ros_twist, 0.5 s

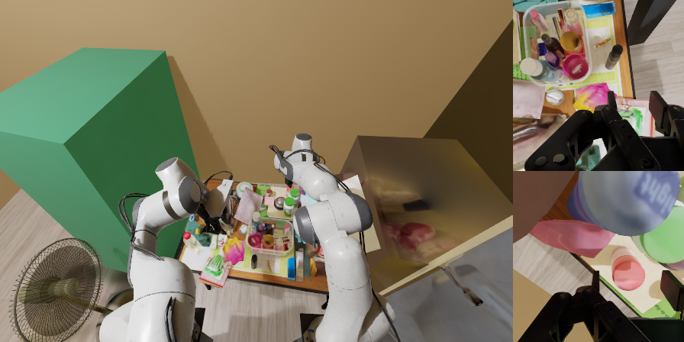R 679 -199 145, 0 -2 -100, -64 77 -2, 63. L 286 118 352, -9 -43 -90, -98 20 0, 39. Camera -102 -3 1123, 66 2 -75, 5 -100 2

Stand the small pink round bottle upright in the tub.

right_twist: {linear: {x: -0.001, y: -0.001, z: -0.006}, angular: {x: 0.00, y: 0.00, z: 0.00}}
right_gripper: {position: 0.062}
left_twist: {linear: {x: 0.000, y: 0.000, z: 0.000}, angular: {x: 0.00, y: 0.00, z: 0.00}}
left_gripper: {position: 0.040}
